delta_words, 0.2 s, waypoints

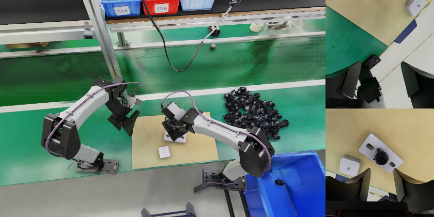R 86 866 321, -18 95 27, 82 -1 57, 49. L -161 813 319, 40 87 -28, 71 -48 -51, 86. Camera 947, 2 88 47, 100 -2 0

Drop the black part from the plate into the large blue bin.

R left 4 down 30 away 7 tipaway 1 tipleft 1 close 1 L open 1
